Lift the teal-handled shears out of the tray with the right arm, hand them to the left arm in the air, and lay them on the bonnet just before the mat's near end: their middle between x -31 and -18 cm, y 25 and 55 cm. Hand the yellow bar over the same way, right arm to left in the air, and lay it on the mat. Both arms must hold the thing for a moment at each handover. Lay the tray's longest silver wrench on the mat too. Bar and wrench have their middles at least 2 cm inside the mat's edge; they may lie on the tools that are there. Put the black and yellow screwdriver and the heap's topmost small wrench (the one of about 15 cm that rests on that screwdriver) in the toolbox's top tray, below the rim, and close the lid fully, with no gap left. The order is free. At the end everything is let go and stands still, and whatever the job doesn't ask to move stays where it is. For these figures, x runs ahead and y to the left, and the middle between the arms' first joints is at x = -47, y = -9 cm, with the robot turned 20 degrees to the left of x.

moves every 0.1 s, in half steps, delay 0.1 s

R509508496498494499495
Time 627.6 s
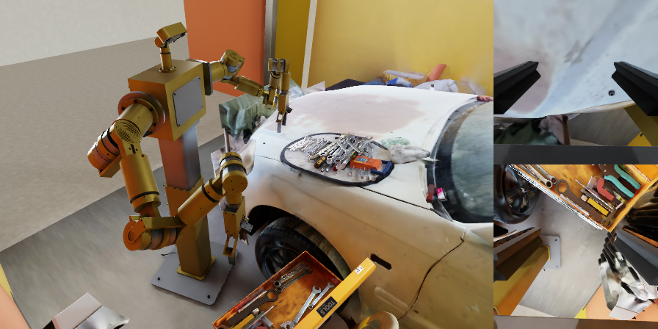C534 R492709418503600502468503405091e443658396 L552709641499600497463497407092e541663687

R519516488498488496495
R538536477495478492483
R554554468492468490486e477496483
R568572460490458489473e478500486
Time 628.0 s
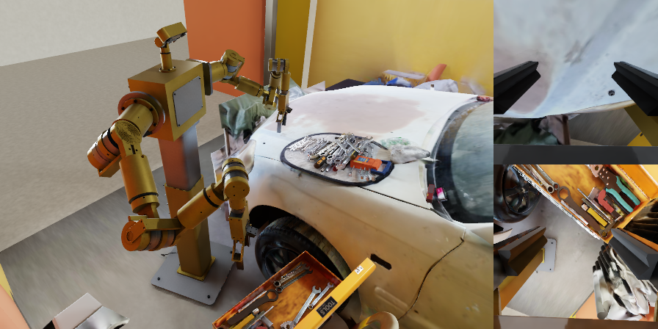C534 R499715416508600501481502402078e441659396 L552709641499600497463497407092e541663687

R576580451489452488482
R578584452489452488480
R579584453489452488491
R576590458490452489494
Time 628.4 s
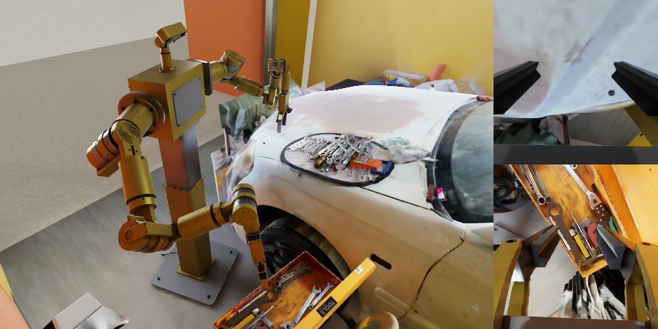C534 R517731406519598497518494402049e438661395 L552709641499600497463497407092e541663687

R575594464491452487500
R562604477491456487500
R550614489492458490500
R535610501494466494500
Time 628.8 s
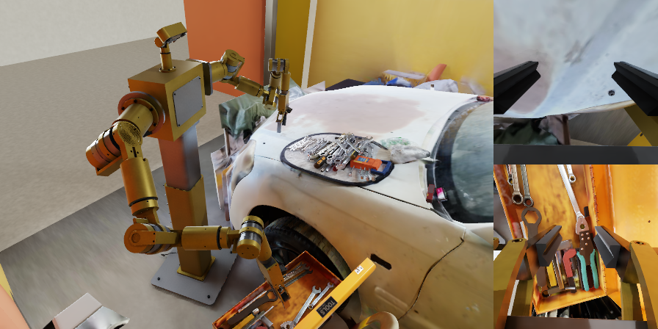C534 R532752399529596499550483415046e437667398 L552709641499600497463497407092e541663687

R529596506496476495500
R525580506498488496500
R524572508
R519552507
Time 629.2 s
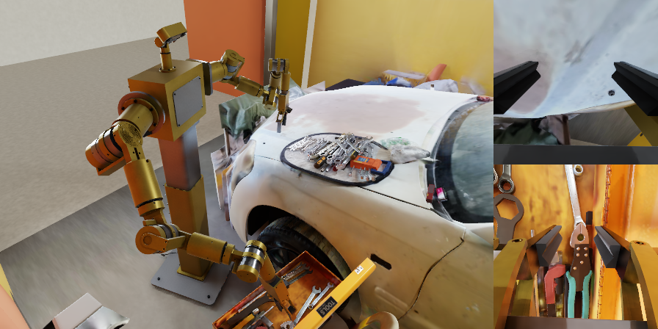C534 R538772399532595500562479424046e440672405 L552709641499600497463497407092e541663687

R515532510
R510512504
R505500503
R506496499
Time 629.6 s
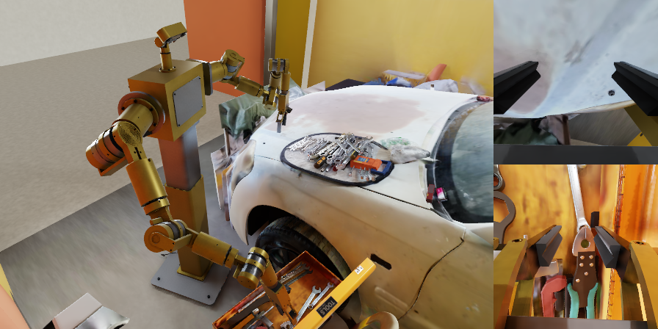C534 R539778400532595501562480424046e444673410 L552709641499600497463497407092e541663687

R504496498
hold
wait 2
R506508502
R509516501500498500500
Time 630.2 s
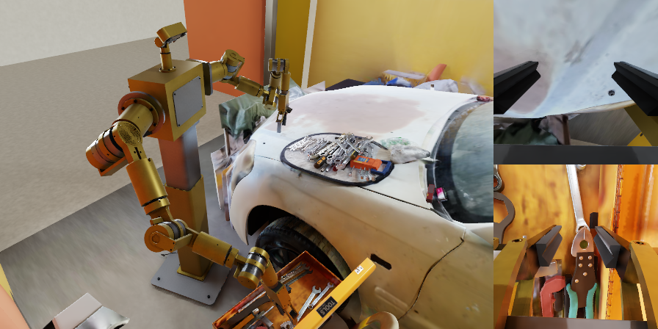C534 R540778399532595500562479424046e444673411 L552709641499600497463497407092e541663687

R512522503
R514526504
R513524506
R511522505
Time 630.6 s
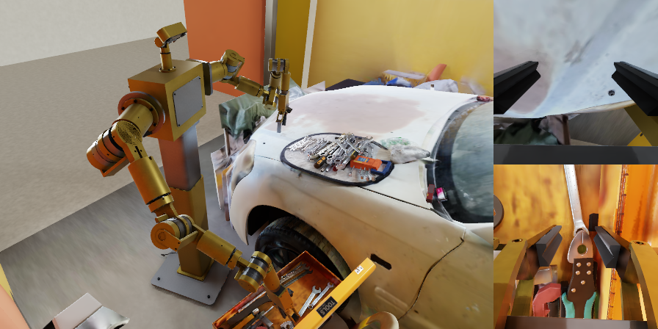C534 R542783399532595500563479425046e449672414 L552709641499600497463497407092e541663687

R498512496501500503500
R485502490498500503500
R482496484496500502500
R475500480497500505500
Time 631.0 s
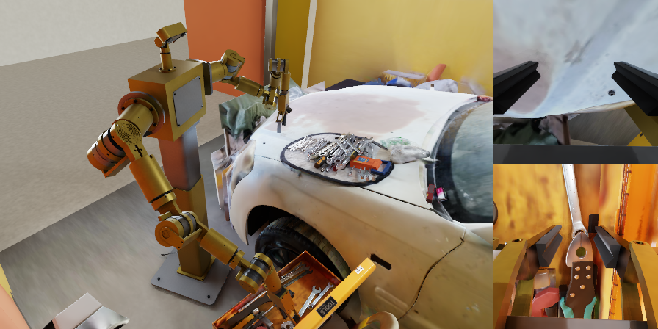C534 R542785398532595500563479425046e451671416 L552709641499600497463497407092e541663687

R477498481496502507500
R478492482494502506500
R481494481495500504500
R478500479495500504500
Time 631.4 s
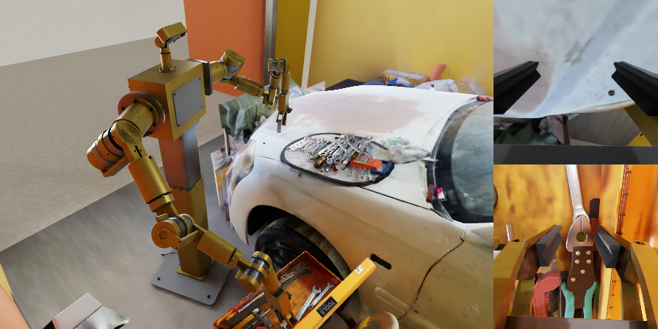C534 R538784395528596497563479425046e449671413 L552709641499600497463497407092e541663687

R477502481497502505500
R477502481
R482500484496500502500
R481502481
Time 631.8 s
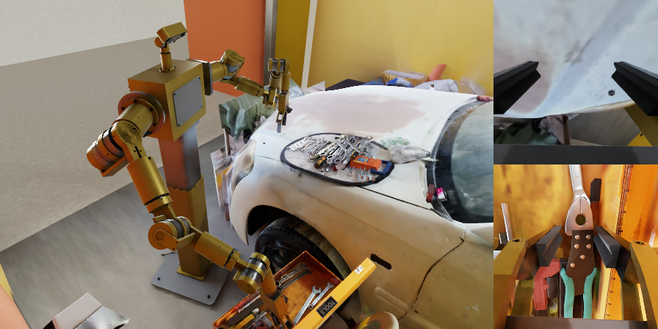C534 R534784391525597494563479425046e446671411 L552709641499600497463497407092e541663687

R489500491
R494500494
hold
hold
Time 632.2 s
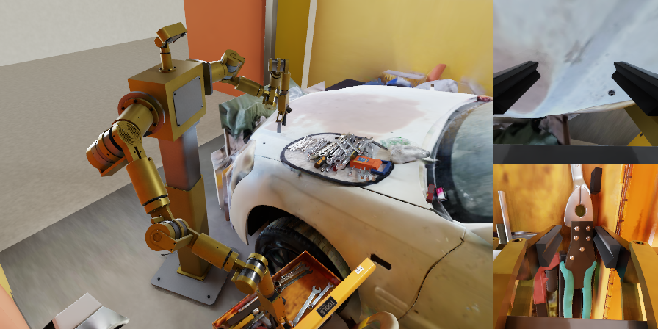C534 R532784390525597493563478425046e445672410 L552709641499600497463497407092e541663687

hold
R500508500
R500514500
R499508502501502503460
R500500500500500500460
R500500500500500500461
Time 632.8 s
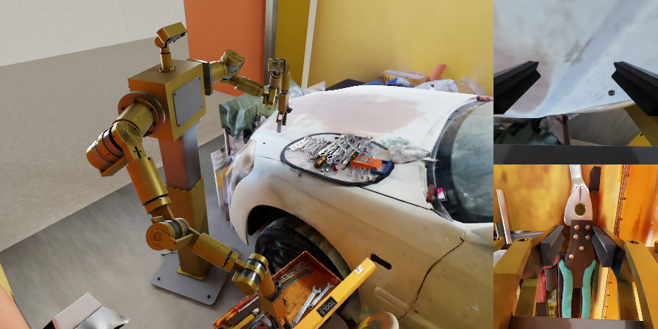C534 R532783390525597494563479425031e445672410 L552709641499600497463497407092e541663687

R504500498501500498478
R502502489498500499487
R505502482
R500500496e503498499
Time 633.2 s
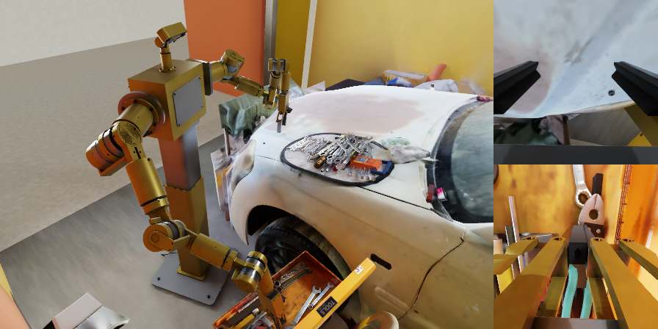C534 R532782391525597494563479425000e443672409 L552709641499600497463497407092e541663687

hold
hold
hold
R495488497
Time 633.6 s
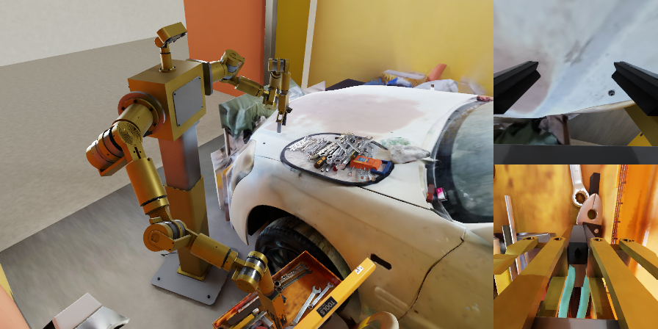C534 R532782390525597494563479425000e443672408 L552709641499600497463497407092e541663687

R492474495
R481464488499498502500
R469462485500500504500
R444478472499502509500
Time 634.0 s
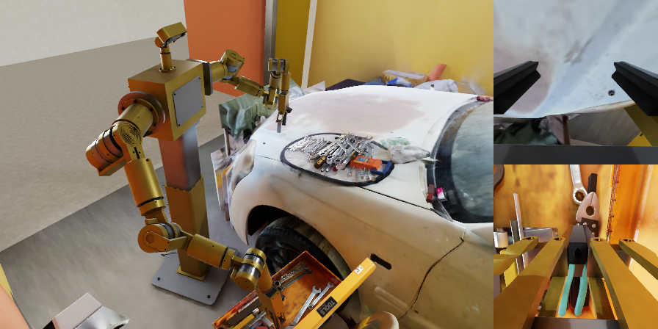C534 R529776389524597494563479425000e440671404 L552709641499600497463497407092e541663687

R425492465499500513500
R409500461499502516500
R405500459501502517500
R408502459501502517500
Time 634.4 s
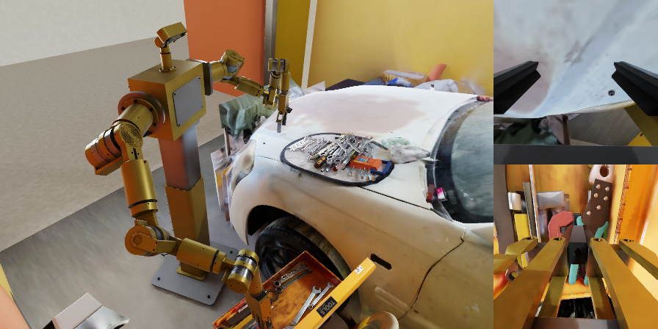C534 R513774383515599494564486424000e433669398 L552709641499600497463497407092e541663687

R415500463499504516500
R442512475498502511500
R467524481
R485528493
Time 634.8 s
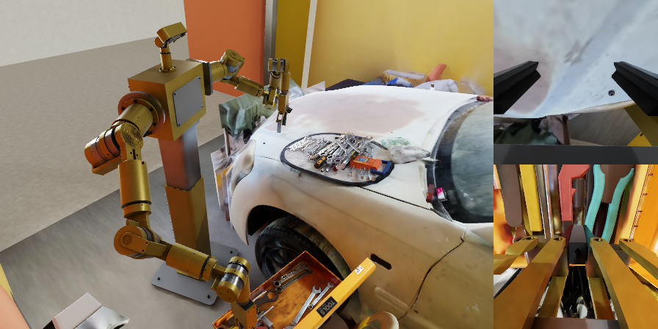C534 R499776377505600494563492423000e429667393 L552709641499600497463497407092e541663687

R492532497
R500518500
R501506503
hold
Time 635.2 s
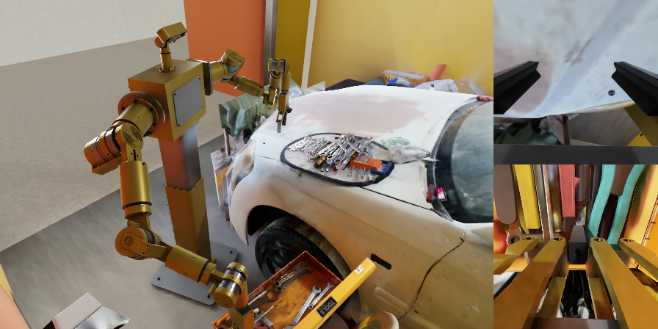C534 R497780376505600494563492423000e428669395 L552709641499600497463497407092e541663687

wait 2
R500506500501500503500
R499514502
R509512501
R509508494
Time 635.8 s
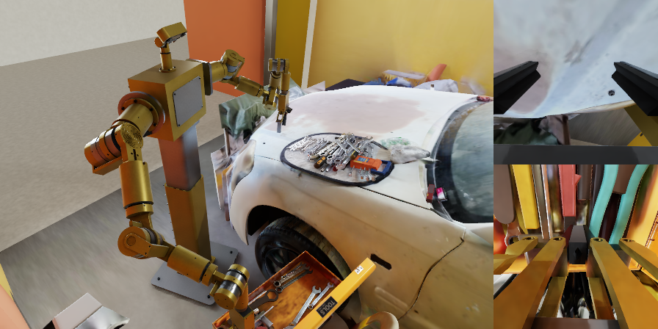C534 R497782376503600494564493423000e430669396 L552709641499600497463497407092e541663687

R514502490
R515500488
R516500489
R515500488
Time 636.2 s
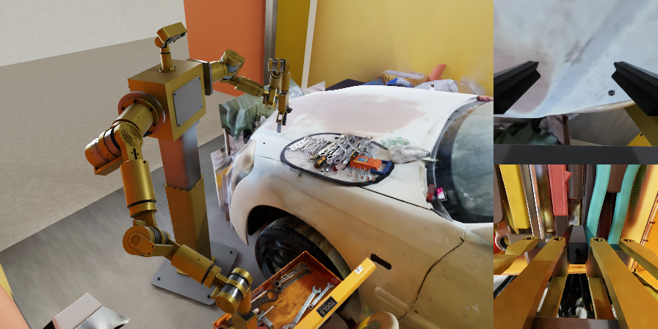C534 R499783373503600494564493423000e434669398 L552709641499600497463497407092e541663687

R510498495
R506498502
hold
hold
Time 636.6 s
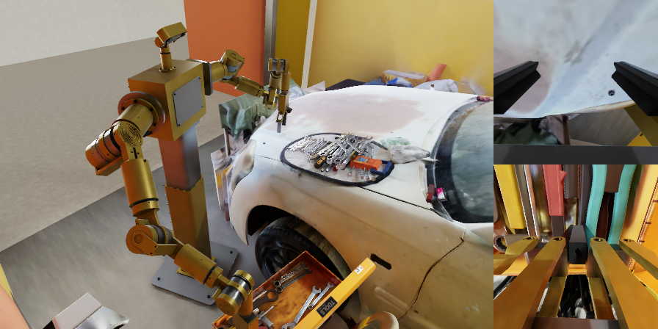C534 R499783373502600495564494423000e436668399 L552709641499600497463497407092e541663687

R505498496
R507498493
R507484497
R504472500
R508460503501498498514
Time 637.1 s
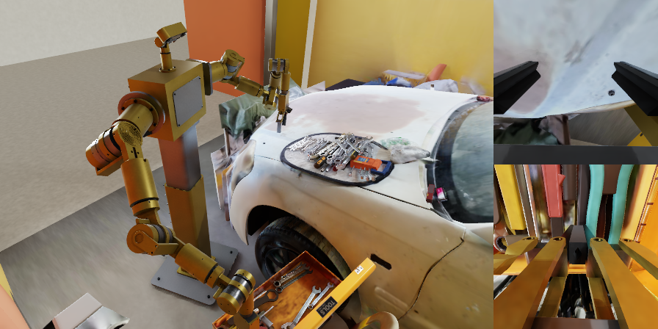C534 R501781373503600495564494423000e436667398 L552709641499600497463497407092e541663687

R509456508501498498506
R536472522501498491514
R558490536501498487509
R576498552503498483527
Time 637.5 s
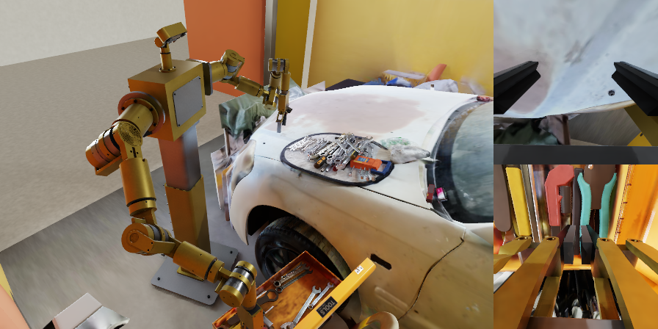C534 R506774375508600495564491424010e435666397 L552709641499600497463497407092e541663687

R592500565505498482521
R594502569506498480524
R597502571506496480513
R587504564505496482508
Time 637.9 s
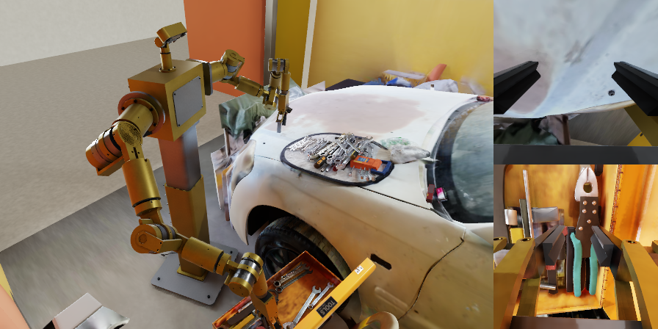C534 R525775388521598498564485424040e439669402 L552709641499600497463497407092e541663687

R583502564505498482500
R559516545503498488500
R541530528503498495500
R524532515
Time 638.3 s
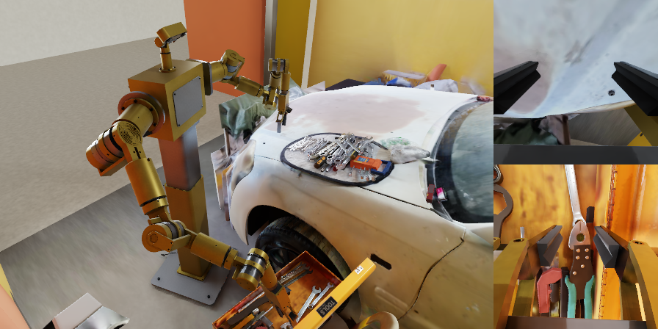C534 R539777397532595501563479425044e444672409 L552709641499600497463497407092e541663687

R517528511
R507516507
R505502508
hold
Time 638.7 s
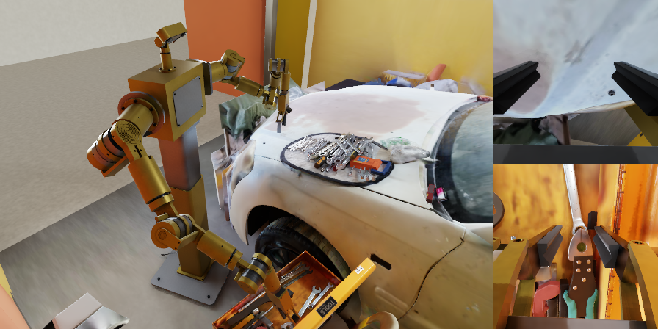C534 R542782398532595502563480425044e449671414 L552709641499600497463497407092e541663687

hold
hold
hold
R501508498
R503516499497500501500
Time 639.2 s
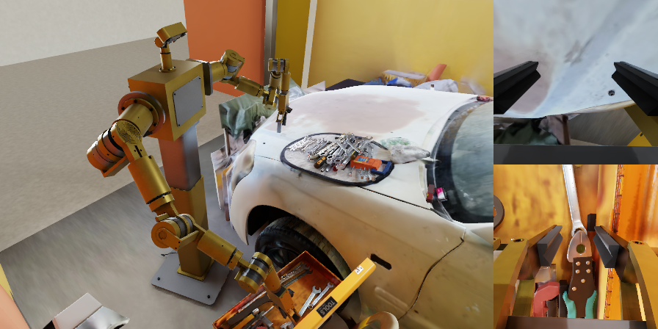C534 R542782398532595502563480425044e450670414 L552709641499600497463497407092e541663687

R503520502
R503522502498500503500
R496514495
R495502497499502502500
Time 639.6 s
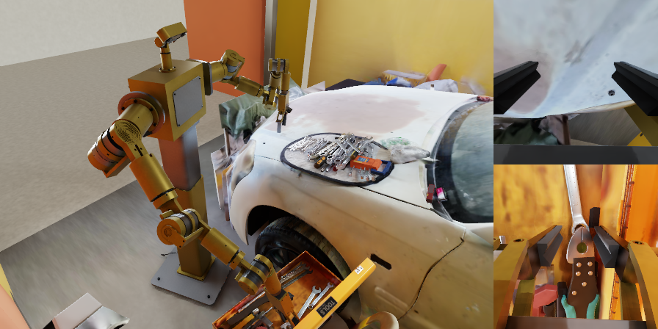C534 R542786398530595500563480425044e453669417 L552709641499600497463497407092e541663687

R488502490496500502500
R486504489495500504500
R491502492
hold
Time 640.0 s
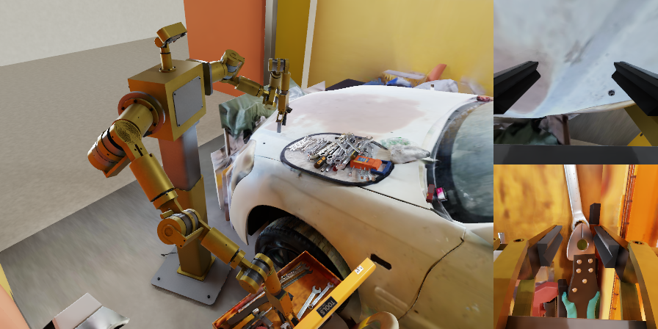C534 R541786396529596497563479425044e453669417 L552709641499600497463497407092e541663687

hold
hold
hold
R494500494
R488498490498500503500
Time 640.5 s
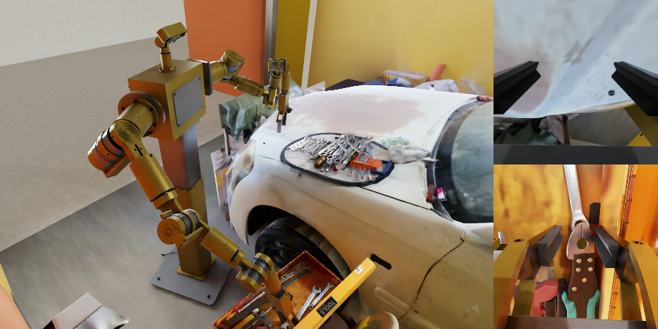C534 R541786396529596497563479425044e453669417 L552709641499600497463497407092e541663687

R482498484
R484496485498500503500
R478500482
R480502483498500503500
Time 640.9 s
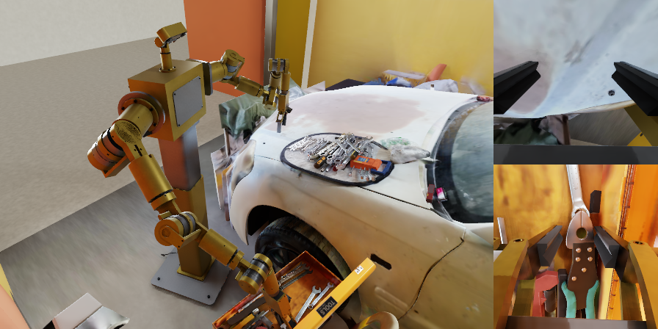C534 R537786393527596496563479426044e451670415 L552709641499600497463497407092e541663687

R478502482
R482500484496500502500
R478502482
R482502487
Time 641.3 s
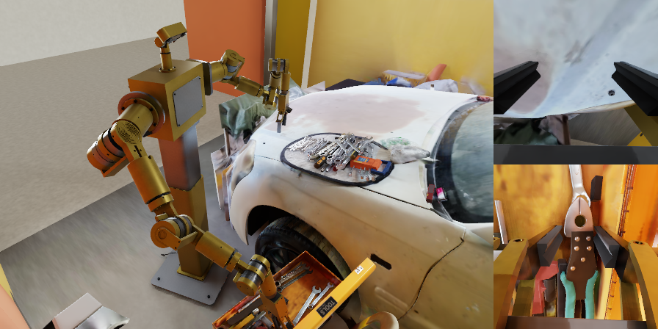C534 R534786391526597495564479426045e448671412 L552709641499600497463497407092e541663687

R488502490
R494502494
hold
hold
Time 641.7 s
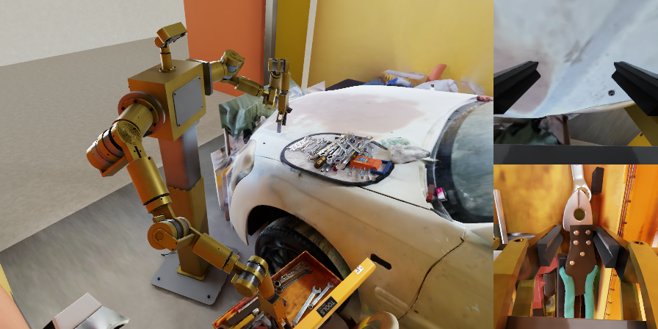C534 R533786390525597494564479426045e446671411 L552709641499600497463497407092e541663687

hold
R497502498
R493504496
R495502497499502502460
R497502498499502502460
R498502499500500500460
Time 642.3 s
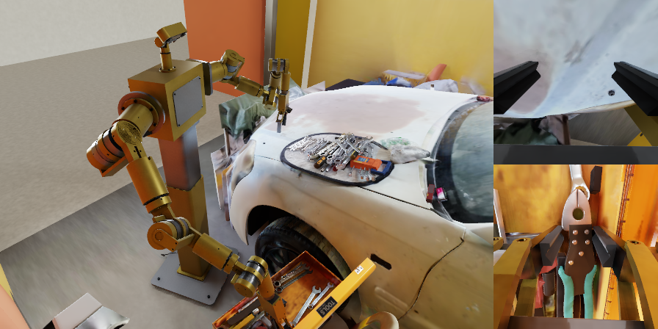C534 R533785389525597494564479426041e446671411 L552709641499600497463497407092e541663687

R497502498500500500460
R497502498500500500460
hold
R496502500
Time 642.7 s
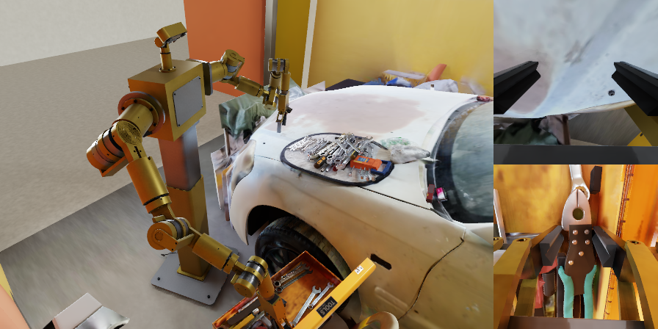C534 R533785389526596494563479426041e446671411 L552709641499600497463497407092e541663687

R496502500
R497502498
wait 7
R495490504 L504494490
R493478507 L507488478500502500500
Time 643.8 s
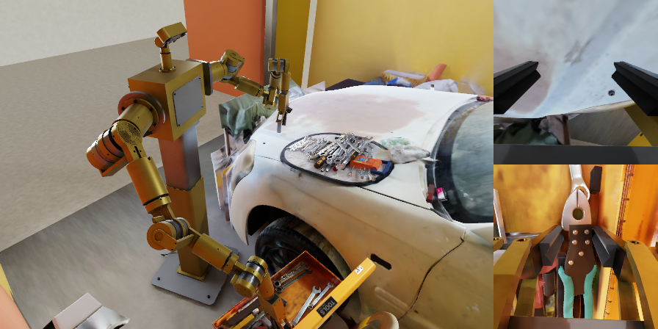C534 R532785389526596494564479426041e445671410 L552709641499600497463497407092e542662686

R490456512 L516474451499506497500e528458478
R490438520 L522462431499506494500e537442464
R490434520499500502490 L528450414498508492500
R490434524500502500490 L528446399498512492500
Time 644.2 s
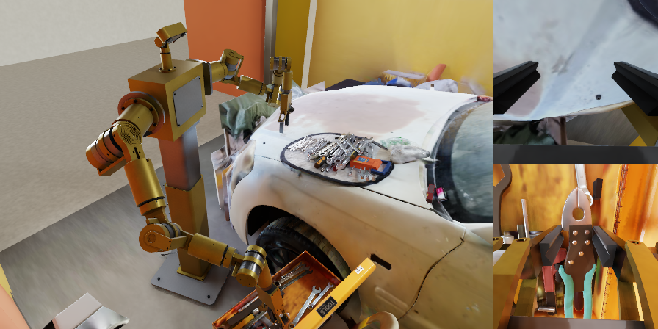C534 R529776393524597494563480425041e440671405 L555704631501600497460498408092e547655680

R494430536501512498490 L513448385498516492500e531436413
R489430543502520497490 L502452381497520489500e524432416
R491428563503532495490 L489458387498522485495
R489426574506544494490 L472464383496526483495
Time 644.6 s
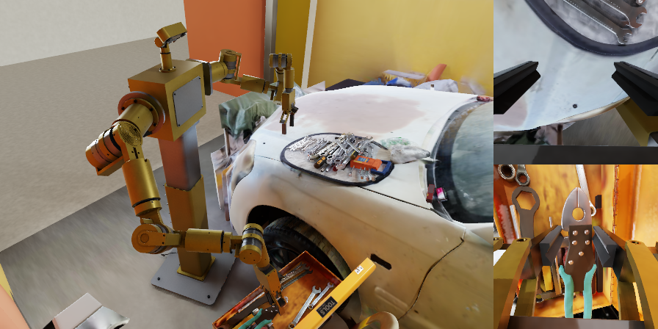C534 R527761402524597493551481416041e437669401 L557694608507600495450500414092e552644662

R491424582508546495490 L460470383496530483494
R492426585508546495490 L453472383498530485500e489456405
R496422589507544493490 L450474384498528485500e483454407
R496422589507544493490 L454474386497528482500
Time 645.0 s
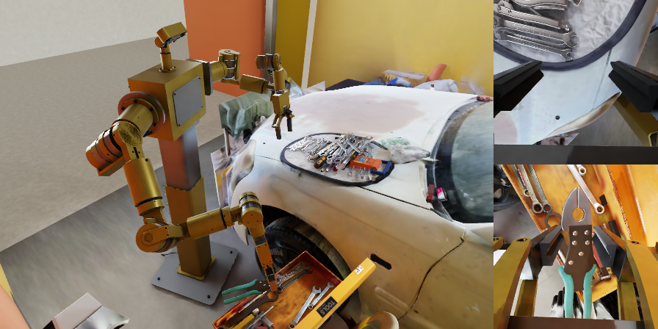C534 R523747418523597489516485402041e440670404 L549689584517598491434504425086e550636642

R497424591510546492490 L449476385497530482495
R501422593510546492490 L449476385496530483495
R502426594509546494490 L449476385496530483500
R506426596510546492490 L448476387499528483500
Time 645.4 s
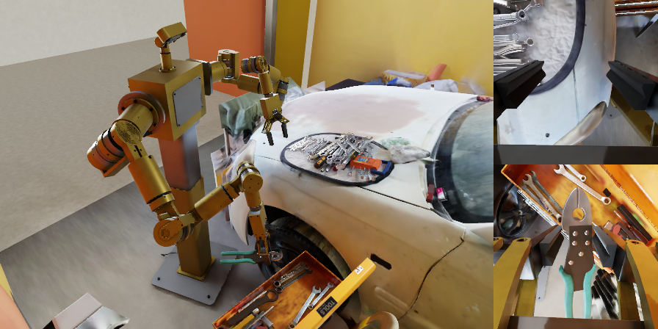C534 R521732434522596486478490403041e450671416 L539684560526595484421511440081e544629624

R509430598511548493490 L448476387499528483500
R515434597510548495490 L448476387496528483500
R519436597509548494490 L449478390496528483500
R521438598510546492490 L451478394498528485500
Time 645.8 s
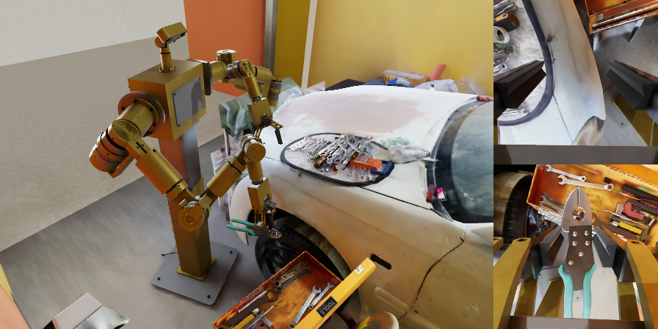C534 R523718452520596483442498418041e462667434 L529679537533591476412520457081e533622609

R524444598511546493490 L458482405498524485500
R527448595510548495490 L464488414497520486500e452460463
R527446595510548495490e533438594 L479506432498514492500e467470477
R526446597510546495490e528432591 L500518451500508493500
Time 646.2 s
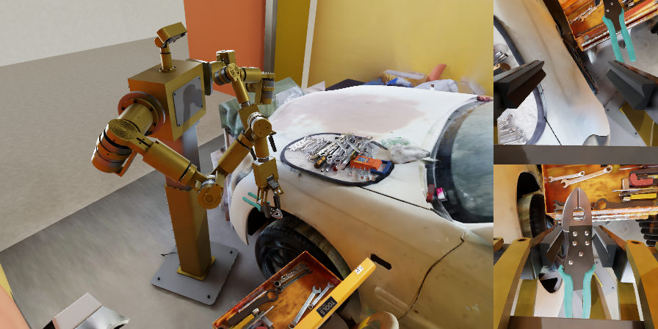C534 R527707469518597482416506446041e470659455 L521677517537587468408528472081e523616600

R526448587508542495490 L512538465500504496500
R523452583508540495490 L519550474
R515466562507528497490 L517546485e503510502
R508476543504516498490 L514534490e505500503
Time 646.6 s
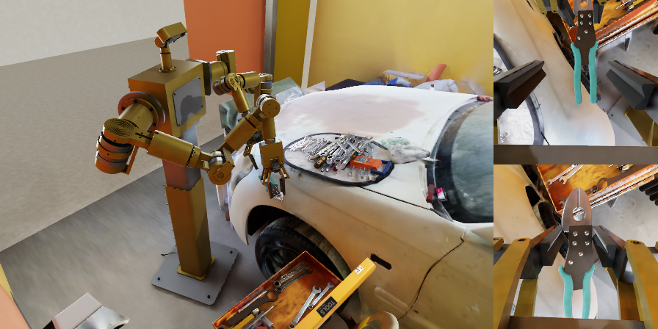C534 R532698485515597482403510476041e474647471 L523684510538586466408531475081e521618598

R503488521503508499490 L512516496
R502496508e503490495 L504504500
Re504496490
R500498496
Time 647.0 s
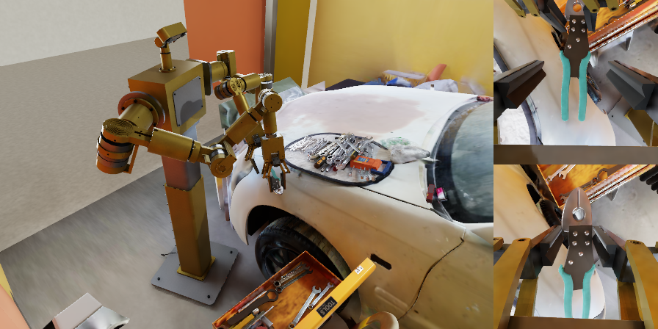C534 R532696489514598483402511482041e474643474 L524687509538586467408531475081e521618598

hold
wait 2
L505508496498502499500
L509518494494502498500
L514534492491502499494
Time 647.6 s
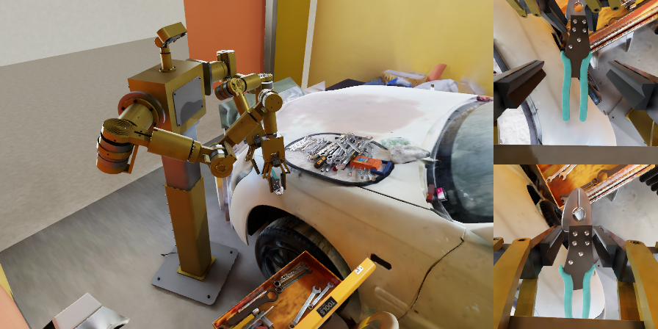C534 R533696489514598483402511482041e474643474 L525688508538585465408531475081e522619598

L519544493489504498494
L520546494490502496500
L520546494492502497500e522526521
L514536492e513512513
